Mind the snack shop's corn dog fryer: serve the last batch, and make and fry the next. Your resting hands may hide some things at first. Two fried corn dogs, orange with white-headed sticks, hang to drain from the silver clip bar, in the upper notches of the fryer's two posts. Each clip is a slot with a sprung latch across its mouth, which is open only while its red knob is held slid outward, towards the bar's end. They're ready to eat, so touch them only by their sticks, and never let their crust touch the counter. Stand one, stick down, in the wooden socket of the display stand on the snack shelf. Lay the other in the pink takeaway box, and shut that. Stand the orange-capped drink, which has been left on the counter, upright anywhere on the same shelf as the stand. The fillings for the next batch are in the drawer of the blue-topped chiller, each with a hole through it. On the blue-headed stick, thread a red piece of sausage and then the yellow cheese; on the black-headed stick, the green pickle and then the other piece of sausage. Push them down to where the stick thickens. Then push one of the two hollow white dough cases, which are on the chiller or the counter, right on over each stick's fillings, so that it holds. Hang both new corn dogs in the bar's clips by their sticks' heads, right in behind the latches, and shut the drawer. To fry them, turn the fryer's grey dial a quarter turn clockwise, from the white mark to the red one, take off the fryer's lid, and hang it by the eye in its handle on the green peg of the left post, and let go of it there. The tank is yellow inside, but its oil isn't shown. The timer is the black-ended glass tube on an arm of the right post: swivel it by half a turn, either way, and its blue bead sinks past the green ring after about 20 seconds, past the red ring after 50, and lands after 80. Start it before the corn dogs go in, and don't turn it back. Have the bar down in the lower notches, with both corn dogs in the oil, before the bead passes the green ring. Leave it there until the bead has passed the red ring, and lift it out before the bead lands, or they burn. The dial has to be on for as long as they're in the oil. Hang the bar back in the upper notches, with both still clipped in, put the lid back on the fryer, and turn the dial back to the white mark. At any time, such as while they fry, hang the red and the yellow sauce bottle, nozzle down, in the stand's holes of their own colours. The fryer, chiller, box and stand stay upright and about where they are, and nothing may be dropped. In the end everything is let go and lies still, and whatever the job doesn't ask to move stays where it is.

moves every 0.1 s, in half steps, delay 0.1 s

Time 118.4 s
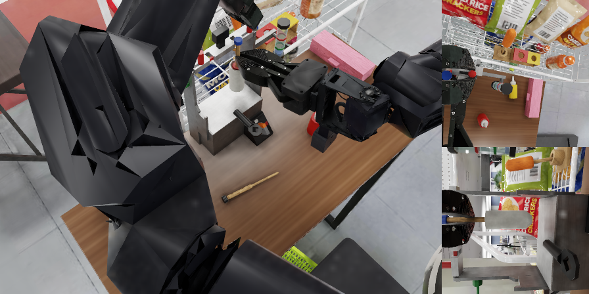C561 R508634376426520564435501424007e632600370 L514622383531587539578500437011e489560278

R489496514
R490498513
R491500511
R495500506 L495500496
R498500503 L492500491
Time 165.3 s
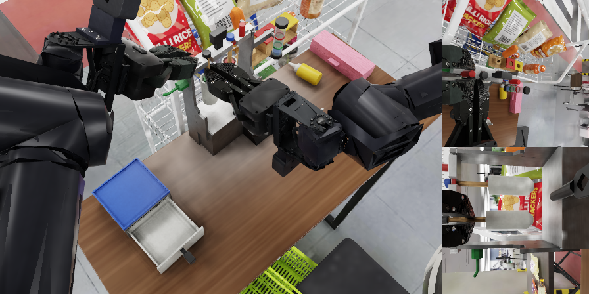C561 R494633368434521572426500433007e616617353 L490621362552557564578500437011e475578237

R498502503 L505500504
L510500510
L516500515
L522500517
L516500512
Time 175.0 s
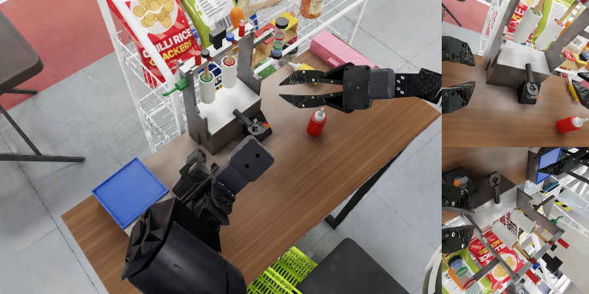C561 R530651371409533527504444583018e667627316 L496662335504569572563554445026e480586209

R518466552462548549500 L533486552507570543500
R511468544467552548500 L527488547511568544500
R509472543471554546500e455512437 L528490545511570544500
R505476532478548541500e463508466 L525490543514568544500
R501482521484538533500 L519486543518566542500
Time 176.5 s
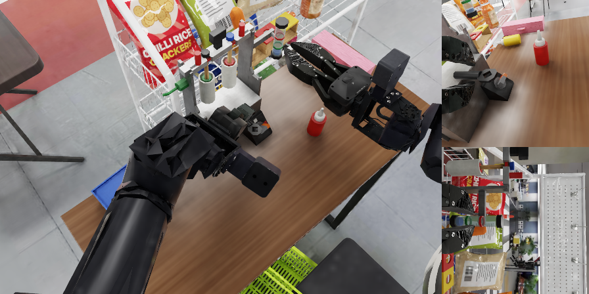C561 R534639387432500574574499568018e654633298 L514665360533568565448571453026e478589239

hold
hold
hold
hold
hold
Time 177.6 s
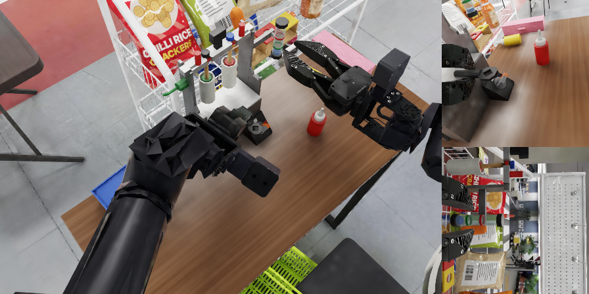C561 R534639387433500574574500567033e655633299 L514665360533568565448571452013e478589240

L500500500500500500488
L500500500500500500488
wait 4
R487500513 L504490495
R475500529 L507482491
R470502535e481508556 L526484470
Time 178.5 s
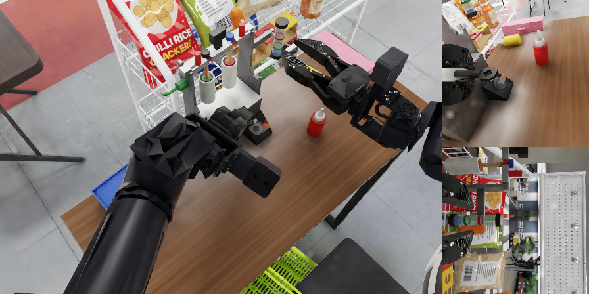C561 R532639389433500574574500567037e654633300 L514664359533568565448571452013e478589238

R474502533e489504565 L540490452
R482500516 L555498436
R490500503 L556502435
Re511496529 L552480431507506508490
Re513494535 L547458430516510515490
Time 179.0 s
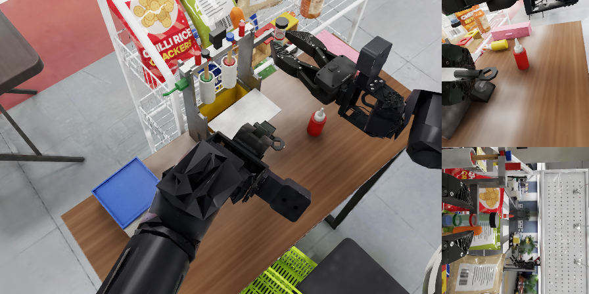C561 R528639394433500574574500567037e651634309 L525661347533568566447571454013e478588226

L510424429526508518490
L478404427529508518490
L426404442527498508490
R503502502e511494529 L401410458522490494490
Re511492531 L376426474513480480490
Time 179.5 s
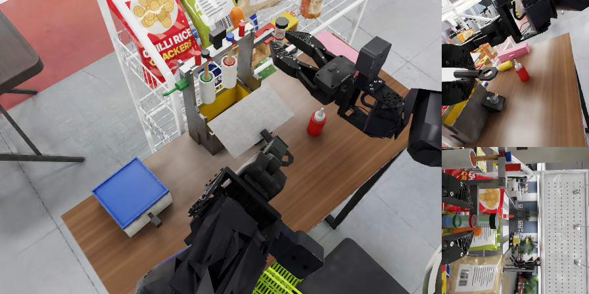C561 R528639394433500574574500567037e652634313 L522640332530554578438574473013e479577203

R498496499 L371434483509476469490
L364448498504468452490
L368458506499464440490
L385474517495462432490
L405484524493462431490
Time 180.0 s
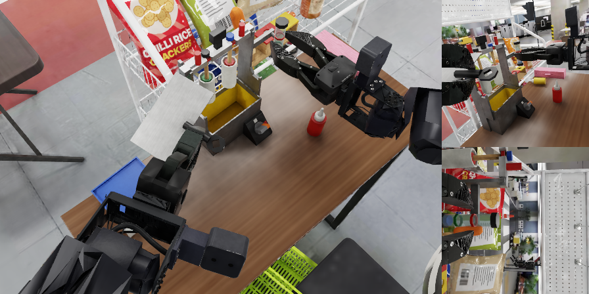C561 R528639394433500574574500567037e654633316 L490627330527540588482592464013e482570195

Re505496519 L428500527492464430490
Re505496519 L442510528490466429490
L458520531491468427490e497538523
L466526534491466427490e500540520
L481534534491466427490
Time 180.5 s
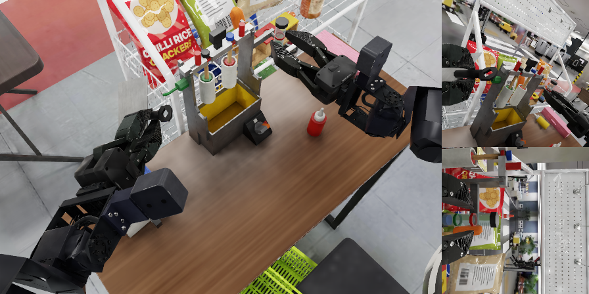C561 R528639394433500574574500567037e654632318 L473627338520531593552578463013e480576201

L492536537491468427490
L502538540494468427490
L509542543496468428490
L518542539497472436490
L521536534498478445490
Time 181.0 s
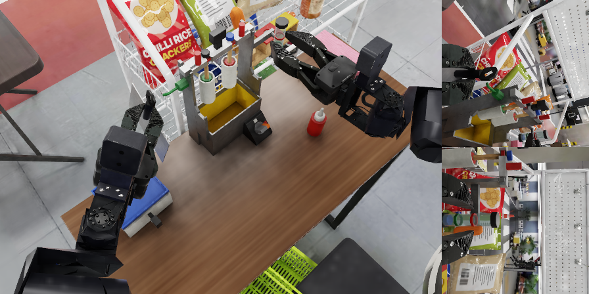C561 R528639394433500574574500567037e655632318 L470636348509527596595526484013e480584207

L516524525500484462490
L509516517500488474490
Re501498511 L504508508500494487490
Re501498511 L503502502
hold
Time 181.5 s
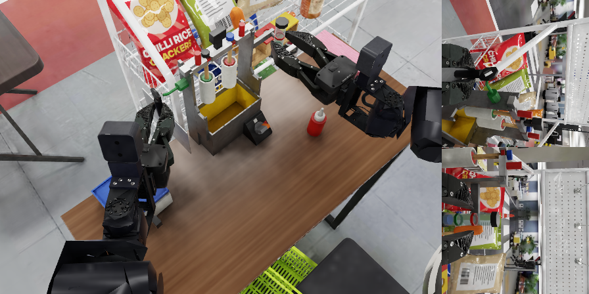C561 R528639394433500574574500567037e655632319 L473641352505526596600500495013e481589211

hold
hold
L506506502499500502490
L513514505
L518514509497502500490
L520512510
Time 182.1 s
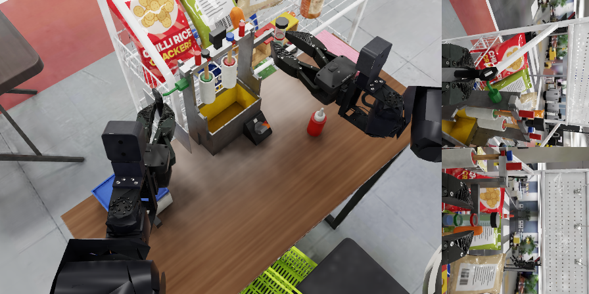C561 R528639394433500574574500567037e655632320 L473642353505526596600501495013e481590212

L514508511
L516506512
L514508511
L516506512
L514506511
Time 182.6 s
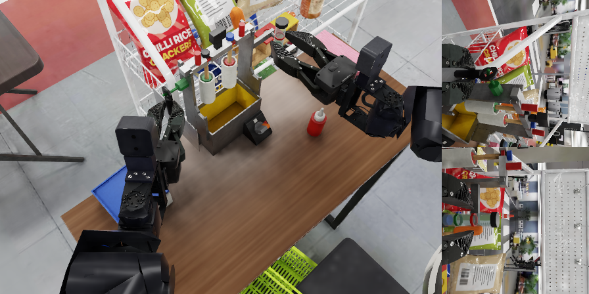C561 R528639394433500574574500567037e655632320 L477644356505527596600500495013e481592214

L513508510
L506506505
L503504502
hold
hold
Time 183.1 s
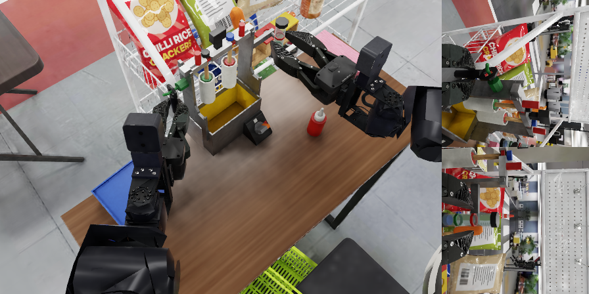C561 R528639394433500574574500567037e655632320 L479645357505527596600500494013e481593215

hold
hold
L501502498500500500514
L501502498500500500514
L501500498500500500512
L500500500500500500506
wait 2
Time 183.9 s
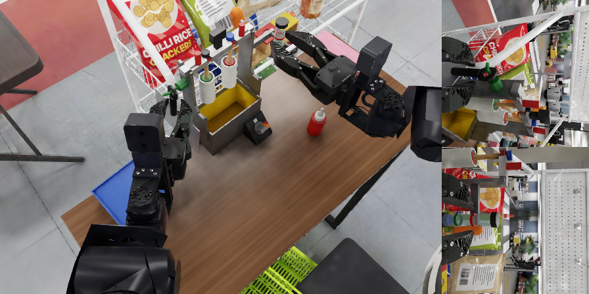C561 R528639394433500574574500567037e655632320 L479645357505527596600501494025e481593215

hold
hold
hold
hold
L498494473
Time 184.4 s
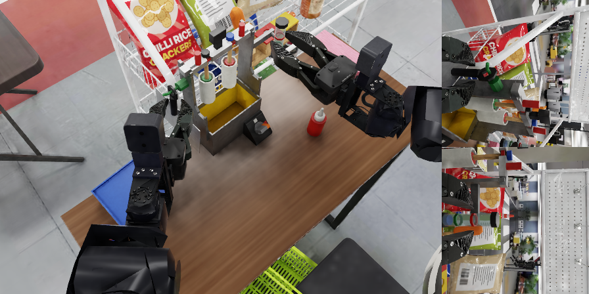C561 R528639394433500574574500567037e655632320 L479645357505527596600501494026e481592214

L498486448
L502470443492502504500
L513454451488506506500
L528406484479518514500
L542382505467526520500
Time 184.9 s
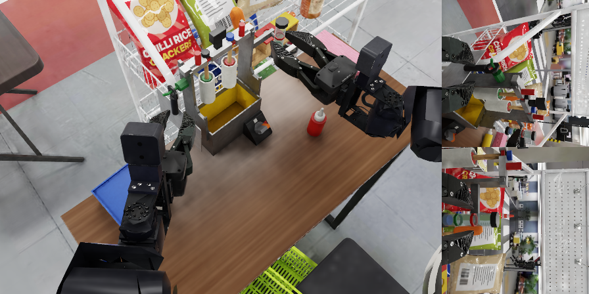C561 R528639394433500574574500567037e655632320 L482640346509536593599502490026e480584207

L545362543465536526500
L526406538478526518500
L528406552475530519500
L530440562456544521500
L536420600456558524500e499428725
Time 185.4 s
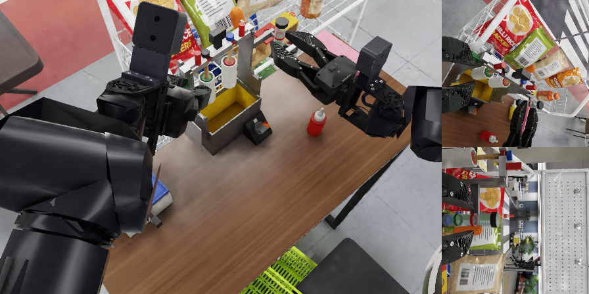C561 R528639394433500574574500567037e655632320 L491621352525567570591508460026e475571223

L526450594460552519500e528422705
L523470581462546516500e552420680
L517496562476530511500
L517518544487516507500
L514536524493506502500
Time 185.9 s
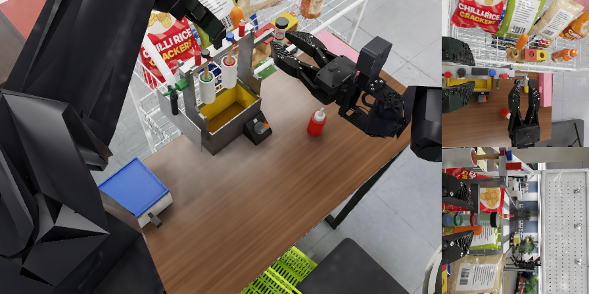C561 R528639394433500574574500567037e655632320 L498614371536587535568501427026e481557265

L516536518
L508524509
L503510502
hold
hold
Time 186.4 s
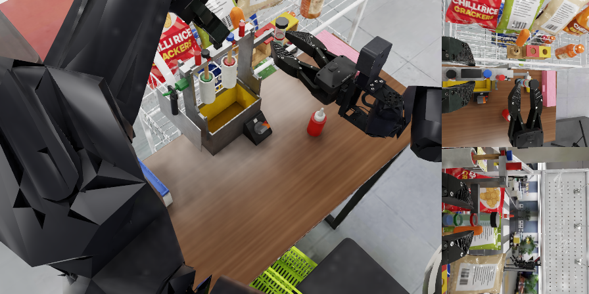C561 R528639394433500574574500567037e655632320 L500619373536587532567500425026e483558270

hold
R500500500500500500463 L502498501502500501474
R500500500500500500463 L502498501502500501474
R500500500500500500472 L501500498500500500481
R498500499498500499480 L498500499500500500487
R498500499498500499480 L498500499500500500487
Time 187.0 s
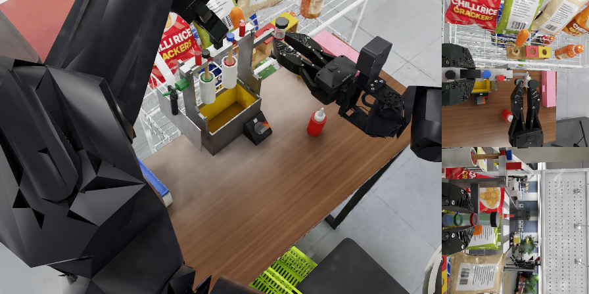C561 R528639394433500574574500567020e655632320 L500619374536588533567501425014e483558270

R500500500500500500480 L500500500500500500487
R500502500
hold
R500500500487500513490
R500500500473500527490
